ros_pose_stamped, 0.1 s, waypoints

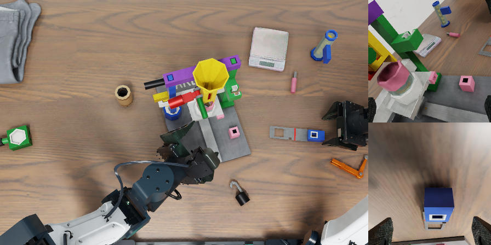R 301 -331 44, 7 43 -90, -99 12 -2, 67. L 246 -3 151, 74 -63 -25, -66 -58 -48, 90. Camera 22 38 925, 33 0 -95, 0 -100 0
right_pose: {position: {x: 0.3008, y: -0.3312, z: 0.0436}, orientation: {x: -0.648, y: 0.728, z: 0.141, w: 0.172}}
right_gripper: {position: 0.0673}
left_pose: {position: {x: 0.2462, y: -0.0031, z: 0.1513}, orientation: {x: 0.647, y: -0.453, z: 0.610, w: 0.059}}
left_gripper: {position: 0.0899}

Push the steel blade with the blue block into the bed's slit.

right_pose: {position: {x: 0.2974, y: -0.3226, z: 0.0306}, orientation: {x: -0.650, y: 0.725, z: 0.144, w: 0.175}}
right_gripper: {position: 0.0681}
left_pose: {position: {x: 0.2456, y: -0.0032, z: 0.1515}, orientation: {x: 0.647, y: -0.453, z: 0.610, w: 0.062}}
left_gripper: {position: 0.0910}
